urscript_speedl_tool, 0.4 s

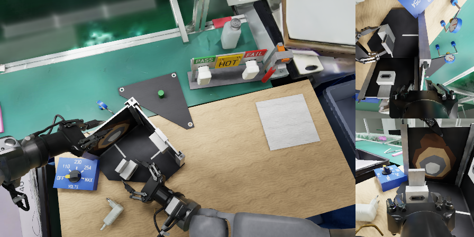R -149 726 49, -76 42 50, 55 -1 84, 73. L -194 590 157, 53 70 47, -67 1 74, 27. Camera 768, 0 96 29, 100 0 0

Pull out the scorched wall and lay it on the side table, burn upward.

speedl(in_tool([-0.002, 0.002, -0.111, 0.00, 0.00, 0.00]), a=5) # right
rq_move(41) # right
speedl(in_tool([0.000, 0.001, 0.010, 0.00, 0.00, 0.00]), a=5) # left
rq_move(179) # left
